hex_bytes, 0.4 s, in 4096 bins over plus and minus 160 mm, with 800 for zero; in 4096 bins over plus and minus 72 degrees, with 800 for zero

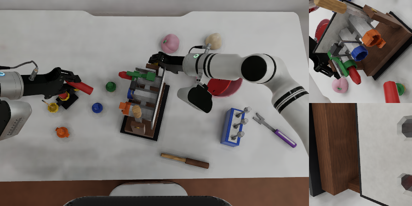R 23 667 312, -62 69 36, -69 -70 16, 20. L -190 584 216, 59 73 34, -61 68 -41, 21. Camera 782, 3 96 27, 100 -3 0

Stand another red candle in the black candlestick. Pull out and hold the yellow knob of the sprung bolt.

800800800800800800FFF6F89AE60B6F668DB5FFFF
